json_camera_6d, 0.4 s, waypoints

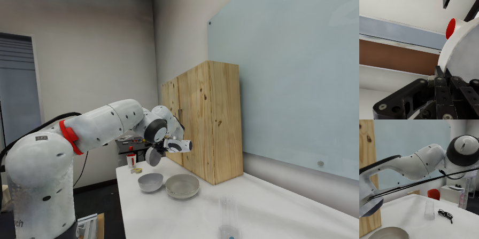R -211 226 1166, -85 14 52, 26 95 18, 4. Camera 498, -6 -100 -5
{"arm": {"position": [-0.211, 0.226, 1.166], "rotation": [0.466, -0.284, 0.838, 0.260, 0.949, 0.176], "gripper": 0.004}}

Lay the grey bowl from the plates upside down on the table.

{"arm": {"position": [-0.222, 0.269, 1.194], "rotation": [0.580, -0.125, 0.805, 0.081, 0.992, 0.095], "gripper": 0.000}}
